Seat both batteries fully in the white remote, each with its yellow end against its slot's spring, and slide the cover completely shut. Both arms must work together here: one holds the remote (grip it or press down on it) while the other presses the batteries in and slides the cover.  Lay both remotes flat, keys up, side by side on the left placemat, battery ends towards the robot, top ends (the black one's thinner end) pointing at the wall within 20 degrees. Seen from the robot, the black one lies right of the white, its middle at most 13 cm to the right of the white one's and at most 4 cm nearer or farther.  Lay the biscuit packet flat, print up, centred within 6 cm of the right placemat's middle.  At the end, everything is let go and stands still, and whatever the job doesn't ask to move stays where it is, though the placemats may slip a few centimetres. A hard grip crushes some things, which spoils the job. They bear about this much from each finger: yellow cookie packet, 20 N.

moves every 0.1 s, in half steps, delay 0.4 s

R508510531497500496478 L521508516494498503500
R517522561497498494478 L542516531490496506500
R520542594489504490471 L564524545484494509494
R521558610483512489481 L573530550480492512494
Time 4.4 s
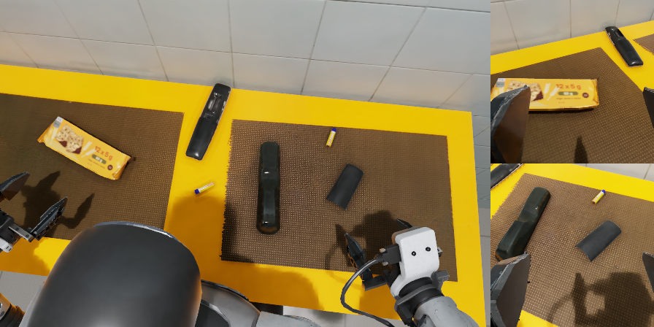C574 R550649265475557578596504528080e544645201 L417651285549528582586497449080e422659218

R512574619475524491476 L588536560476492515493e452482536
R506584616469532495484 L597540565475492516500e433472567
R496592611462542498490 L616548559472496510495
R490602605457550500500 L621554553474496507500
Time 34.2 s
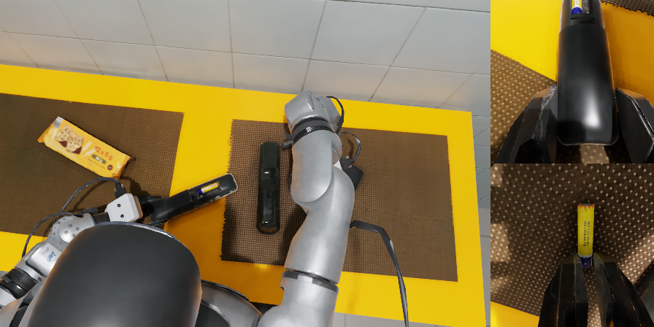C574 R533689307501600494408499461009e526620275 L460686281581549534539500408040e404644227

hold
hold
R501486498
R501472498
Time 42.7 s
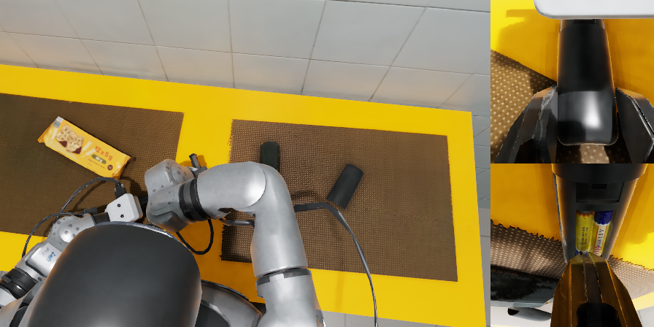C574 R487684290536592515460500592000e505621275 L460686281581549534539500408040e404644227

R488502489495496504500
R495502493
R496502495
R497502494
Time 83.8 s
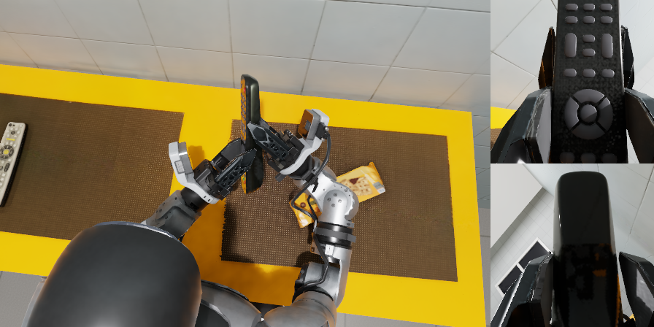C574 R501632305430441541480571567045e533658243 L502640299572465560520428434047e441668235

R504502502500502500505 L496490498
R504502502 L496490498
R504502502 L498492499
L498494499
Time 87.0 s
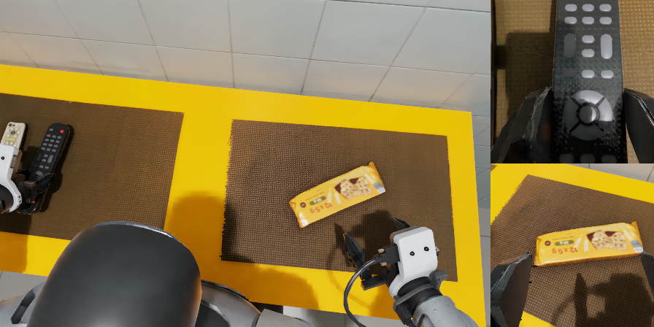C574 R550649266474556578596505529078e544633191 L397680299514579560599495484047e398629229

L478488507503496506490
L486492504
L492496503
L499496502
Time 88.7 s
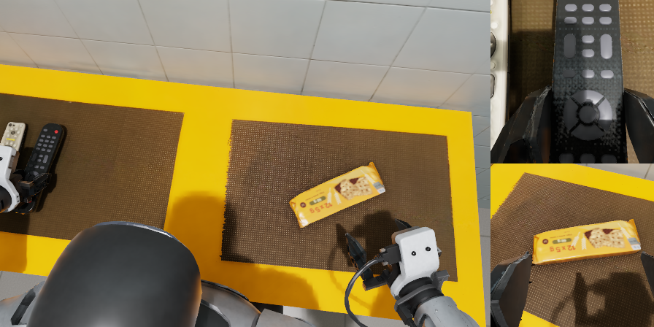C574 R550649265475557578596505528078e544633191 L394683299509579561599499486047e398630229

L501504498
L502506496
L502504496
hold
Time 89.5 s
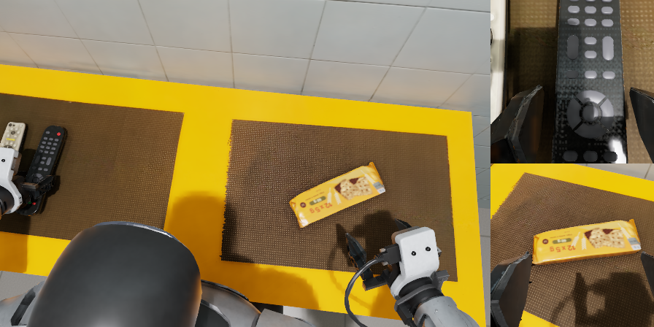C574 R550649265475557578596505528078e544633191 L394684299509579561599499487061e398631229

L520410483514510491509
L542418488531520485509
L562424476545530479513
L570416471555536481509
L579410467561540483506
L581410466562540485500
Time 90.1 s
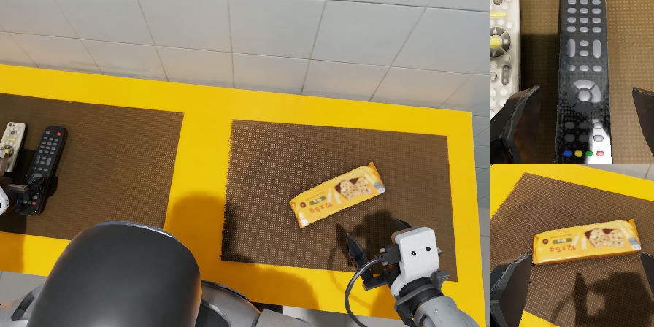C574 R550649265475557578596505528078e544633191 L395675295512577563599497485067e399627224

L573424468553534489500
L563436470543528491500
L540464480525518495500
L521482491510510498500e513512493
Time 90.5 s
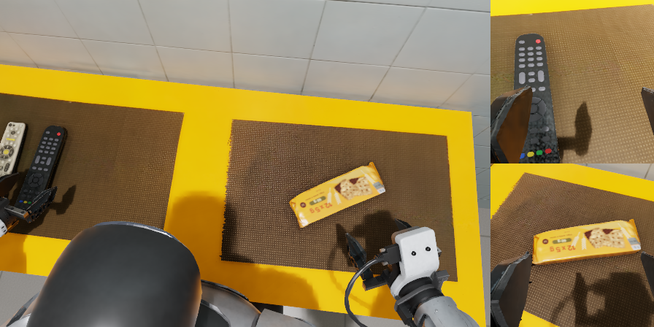C574 R550649265475557578596505528078e544633191 L407661289535550579593491465078e406631210

L509496496
L503502495
L500502496
hold
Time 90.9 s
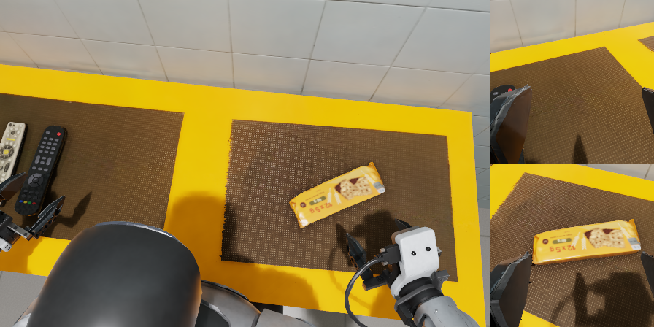C574 R550649265475557578596505528078e544633191 L416651285548528583587496451078e412635203

hold
hold
hold
hold
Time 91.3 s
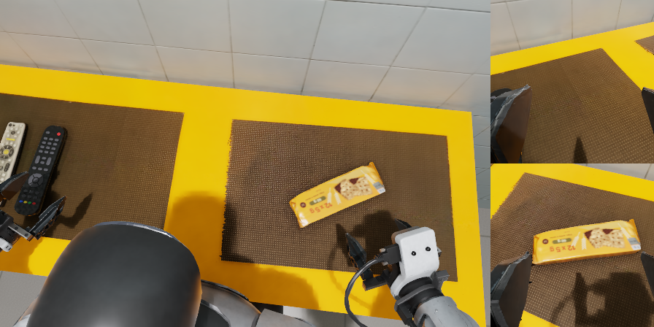C574 R550649265475557578596505528078e544633191 L416651285549528583587496450078e413636203

hold
hold
hold
hold
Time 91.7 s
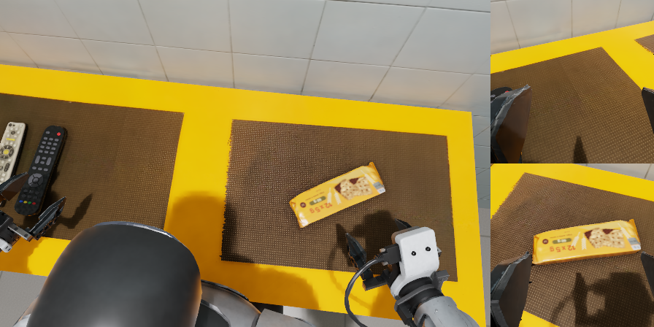C574 R550649265475557578596505528078e544633191 L416651285549529582587496450078e413636203

hold
hold
hold
hold
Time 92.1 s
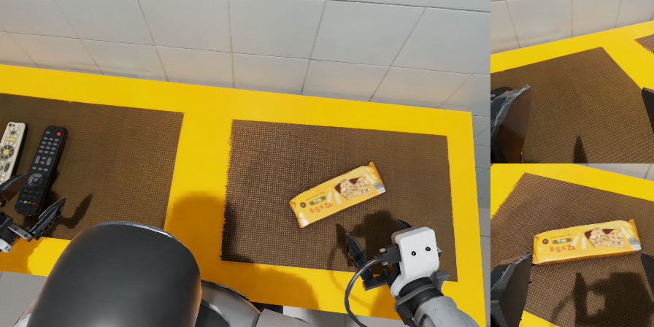C574 R550649265475557578596505528078e544633191 L416651285549529582587496450078e413636203

hold
hold
hold
hold
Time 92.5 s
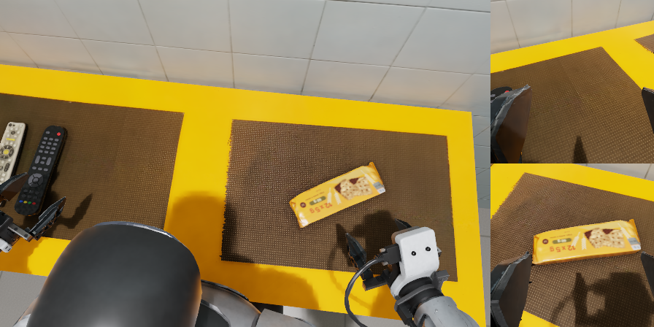C574 R550649265475557578596505528078e544633191 L416651285549529582587496450078e413636203

done
